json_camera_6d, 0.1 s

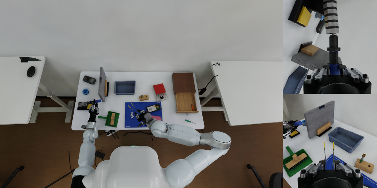R -44 135 1212, -52 -28 81, 75 -60 28, 23. L -394 60 1327, 2 -91 41, -42 -39 -82, 22. Camera 1375, 2 -40 -91
{"right": {"position": [-0.044, 0.135, 1.212], "rotation": [-0.403, -0.752, -0.521, 0.753, -0.597, 0.279], "gripper": 0.023}, "left": {"position": [-0.394, 0.060, 1.327], "rotation": [-0.908, 0.153, 0.390, -0.418, -0.385, -0.823], "gripper": 0.022}}

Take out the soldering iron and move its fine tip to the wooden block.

{"right": {"position": [-0.044, 0.135, 1.212], "rotation": [-0.402, -0.754, -0.520, 0.753, -0.595, 0.280], "gripper": 0.020}, "left": {"position": [-0.351, 0.052, 1.302], "rotation": [-0.906, 0.149, 0.397, -0.423, -0.378, -0.824], "gripper": 0.000}}
